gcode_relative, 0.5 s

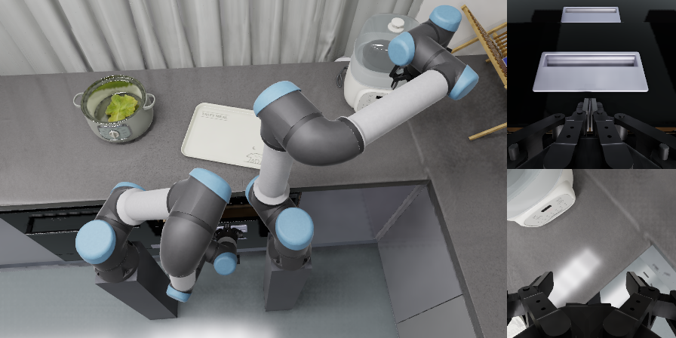R 371 -695 1012, 0 -1 -100, -71 -71 0, 85. L 157 -77 498, 72 0 -69, 0 100 0, 2. Camera -409 -144 1917, 51 -4 -86, -7 -100 0

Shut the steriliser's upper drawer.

T2 G91 G1 X17.5 Y0.0 Z0.3 A0.0 B0.0 C0.0 S1.3
